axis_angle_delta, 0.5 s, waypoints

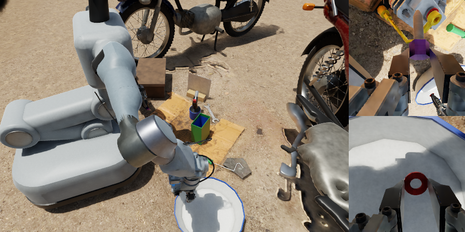R 190 -496 119, 0 -1 -100, 23 97 -1, 24. L 148 72 241, 29 -53 -80, 86 -21 46, 19. Camera -20 -871 1109, 24 66 -71, 94 -35 0

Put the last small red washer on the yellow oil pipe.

right position: 2.1 19.2 7.4; rotation: 0.30 0.14 0.94 5.3; gripper: 0.0
left position: 0.0 0.0 0.0; gripper: 0.0
